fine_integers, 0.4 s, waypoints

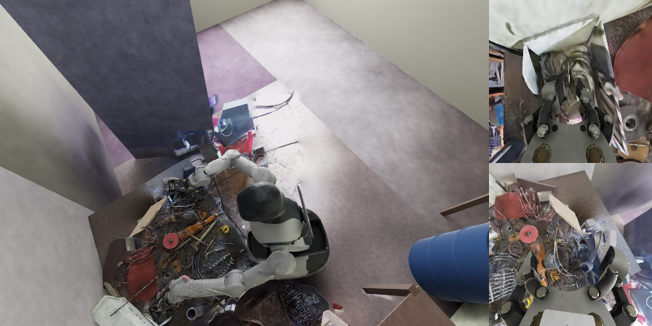R 562 -250 318, 80 10 -59, 12 -99 0, 121. L 708 366 50, 58 32 -75, 49 -87 0, 18. Camera 208 313 1713, -7 -45 -89, -99 14 0
56151,-24961,31809,-27464,-1731,-14037,12060,70765,36552,5020,-26964,-6978,-10149,1845

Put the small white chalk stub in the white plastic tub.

56151,-24961,31809,-27464,-1731,-14037,12060,59490,31542,13687,-26611,-3950,-10934,1794
